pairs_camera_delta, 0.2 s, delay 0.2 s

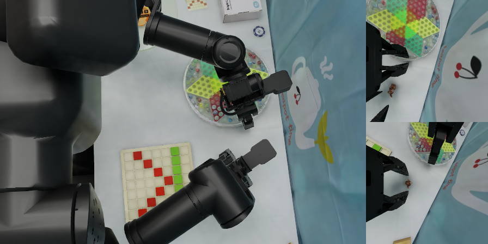R 162 131 1021, 28 2 96, 55 82 -18, 57. L 191 -9 1075, 21 29 93, 30 89 -34, 18. Camera 1092, 0 -22 -98

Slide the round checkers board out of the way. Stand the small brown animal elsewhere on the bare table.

R: position x=+0 y=+1 z=+6 rotation rx=+0.0 ry=-0.1 rz=-0.1 grip=-1 | L: position x=-2 y=+2 z=+3 rotation rx=+0.1 ry=+0.0 rz=+0.1 grip=-1
